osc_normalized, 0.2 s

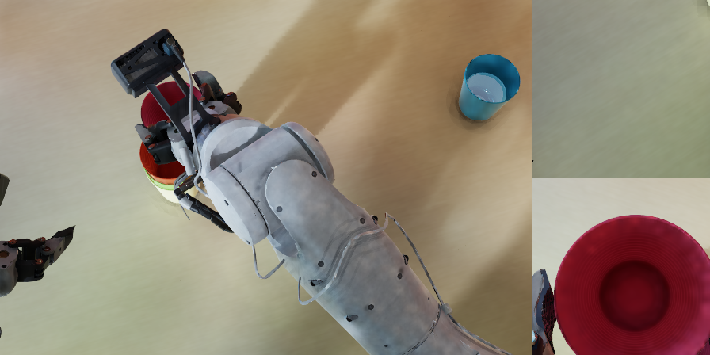R 585 -22 225, 72 27 -64, 36 -93 0, 84. L 522 179 174, 66 -39 -64, -52 -86 0, 102. Camera 179 -12 1037, 34 -10 -94, -29 -96 0

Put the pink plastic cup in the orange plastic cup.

[0.000, 0.074, -0.139, 0.000, 0.000, 0.000, -0.09, 0.000, 0.000, 0.000, 0.000, 0.000, 0.000, -0.70]
